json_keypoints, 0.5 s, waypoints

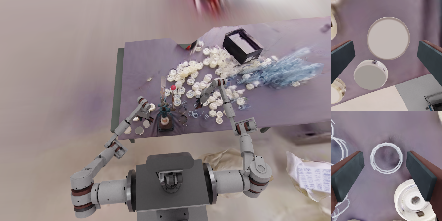R 666 -289 26, 7 24 -97, 97 -26 1, 55. L 532 146 46, -2 1 -100, -42 -91 0, 76. Camera -90 12 1296, 50 -2 -87, -8 -100 -2
{"right": {"points": [657.6, -318.4, 142.5, 629.6, -279.4, 26.3, 702.6, -298.9, 26.7]}, "left": {"points": [533.6, 145.4, 166.4, 511.7, 102.5, 46.4, 551.8, 190.1, 46.5]}}

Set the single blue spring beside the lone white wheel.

{"right": {"points": [658.6, -317.9, 140.0, 657.5, -286.2, 23.8, 676.8, -291.4, 23.9]}, "left": {"points": [534.1, 145.2, 185.1, 512.9, 100.5, 65.4, 553.8, 189.5, 64.9]}}
